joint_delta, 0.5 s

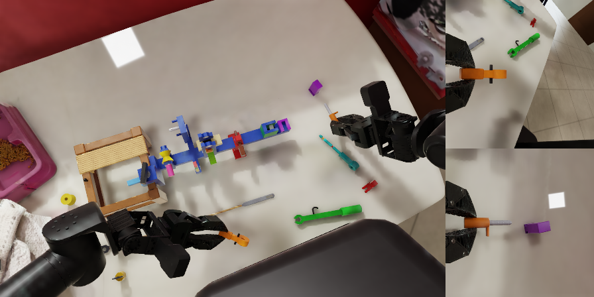R joints -33 -78 87 -104 -85 3 -20, 343 -376 53, 50 10 -86, 13 -99 -4, 15. L joints -37 58 -87 -106 -12 -21 -34, 163 32 111, -27 -71 -65, -68 62 -39, 16. Camera 168 29 942, 23 -8 -97, -33 -94 0

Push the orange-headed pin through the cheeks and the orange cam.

R500500500500500500500485 L440508511459355438521484
